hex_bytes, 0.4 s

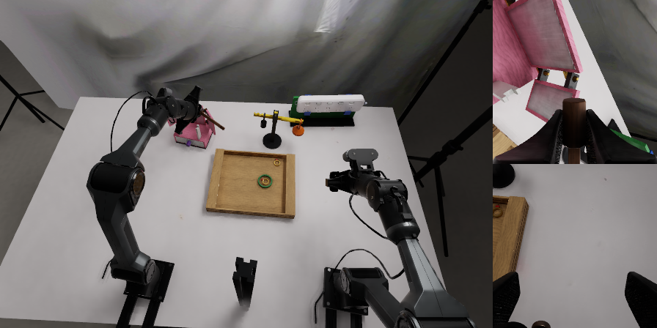R 293 715 374, -2 81 59, 100 1 1, 85. L -164 727 639, 28 73 62, 48 -67 57, 16. Camera 930, 0 86 51, 100 0 0

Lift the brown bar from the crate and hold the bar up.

80080080080080080026B8008027FF7FF7FA7FCFFF
